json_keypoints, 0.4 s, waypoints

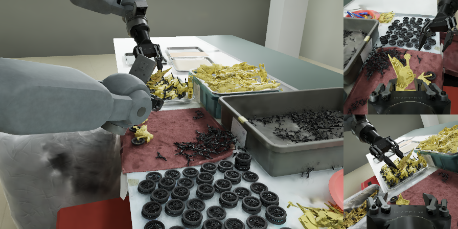R 533 59 154, 24 92 -31, 83 -36 -42, 74. L 584 188 171, 17 -73 -66, -98 -21 -2, 38. Camera 453 -701 421, 19 90 -39, 98 -20 0
{"right": {"points": [504.2, -51.0, 190.7, 494.4, 76.4, 173.8, 572.3, 42.5, 134.0]}, "left": {"points": [563.6, 275.5, 250.6, 556.1, 181.5, 171.0, 612.4, 193.9, 172.0]}}

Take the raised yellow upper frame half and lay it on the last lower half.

{"right": {"points": [518.9, -67.5, 198.6, 513.3, 55.7, 236.0, 583.0, 41.7, 174.9]}, "left": {"points": [548.1, 256.2, 268.6, 556.8, 138.3, 237.5, 601.6, 151.0, 236.9]}}
